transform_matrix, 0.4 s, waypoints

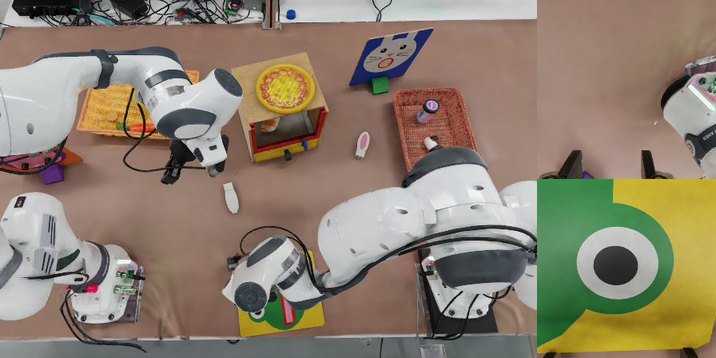R 39 83 2, 38 5 -92, -13 99 0, 84. L 221 294 248, -21 55 -81, -95 7 29, 45. Camera -98 23 1034, 35 0 -94, -1 -100 -1
right matrix: -0.917 -0.127 0.377 0.039 -0.116 0.992 0.051 0.083 -0.381 0.003 -0.925 0.002; gripper: 0.084
left matrix: -0.215 -0.954 -0.208 0.221 -0.833 0.068 0.549 0.294 -0.509 0.291 -0.810 0.248; gripper: 0.045

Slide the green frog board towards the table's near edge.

right matrix: -0.918 -0.145 0.370 0.032 -0.136 0.989 0.050 0.083 -0.374 -0.004 -0.928 0.002
left matrix: -0.214 -0.954 -0.208 0.222 -0.833 0.067 0.549 0.294 -0.510 0.291 -0.810 0.248
